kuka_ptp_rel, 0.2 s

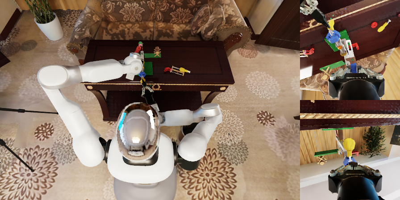R joints -2 57 -81 105 -147 -33 -72, 538 32 101, 86 37 35, -39 92 0, 0. L joints -67 -62 89 -104 31 -21 59, 624 70 222, 77 3 -63, 17 96 24, 17. Camera -162 -37 1054, 49 1 -87, 3 -100 1

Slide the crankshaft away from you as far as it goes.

R: PTP_REL {A1 -0.18, A2 0.11, A3 0.24, A4 -0.06, A5 0.03, A6 0.15, A7 0.09}
L: PTP_REL {A1 1.29, A2 -2.72, A3 1.52, A4 -1.68, A5 7.14, A6 7.32, A7 2.65}
L: GRIP(0.0)
